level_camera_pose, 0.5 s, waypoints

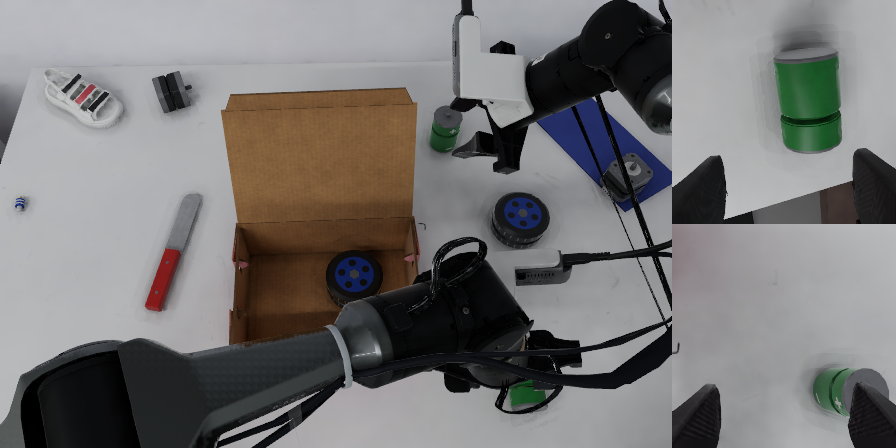R 140 566 448, -48 84 26, 4 -28 96, 52. L 159 613 169, 32 95 4, 95 -32 -6, 52. Camera 706, -2 87 49, 100 2 0
R535641362452584526504472596052 L540653292532595504595468494052

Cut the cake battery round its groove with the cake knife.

R536642346466590529470461587053 L513639304550581531586456475053
